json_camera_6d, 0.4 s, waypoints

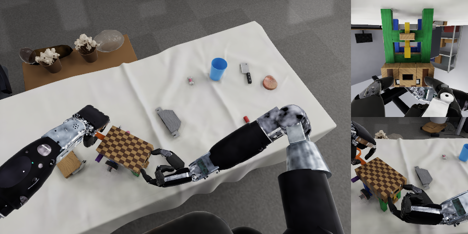R -79 135 667, -90 -40 19, -45 80 -41, 51, tips 28 4 146, 17 77 143, 2 26 75, -14 30 76, -32 34 79. L -237 53 690, -16 38 91, 46 -79 40, 19, tips -16 27 139, -5 70 135, 6 33 70, 22 35 69, 39 39 70. Camera 764, 1 -45 -89
{"right": {"position": [-0.079, 0.135, 0.667], "rotation": [-0.011, 0.451, 0.892, -0.446, 0.797, -0.408], "gripper": 0.051, "thumb": [0.028, 0.004, 0.146], "index": [0.017, 0.077, 0.143], "middle": [0.002, 0.026, 0.075], "ring": [-0.014, 0.030, 0.076], "little": [-0.032, 0.034, 0.079]}, "left": {"position": [-0.237, 0.053, 0.690], "rotation": [-0.875, -0.482, 0.049, 0.459, -0.791, 0.405], "gripper": 0.019, "thumb": [-0.016, 0.027, 0.139], "index": [-0.005, 0.070, 0.135], "middle": [0.006, 0.033, 0.070], "ring": [0.022, 0.035, 0.069], "little": [0.039, 0.039, 0.070]}}

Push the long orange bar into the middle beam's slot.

{"right": {"position": [-0.079, 0.135, 0.667], "rotation": [-0.010, 0.451, 0.892, -0.445, 0.797, -0.408], "gripper": 0.058, "thumb": [0.028, 0.005, 0.146], "index": [0.017, 0.076, 0.143], "middle": [0.002, 0.026, 0.075], "ring": [-0.014, 0.030, 0.076], "little": [-0.032, 0.034, 0.079]}, "left": {"position": [-0.292, 0.015, 0.675], "rotation": [-0.875, -0.483, 0.040, 0.455, -0.790, 0.411], "gripper": 0.076, "thumb": [-0.016, 0.004, 0.143], "index": [-0.006, 0.091, 0.137], "middle": [0.006, 0.033, 0.070], "ring": [0.022, 0.035, 0.069], "little": [0.039, 0.039, 0.069]}}
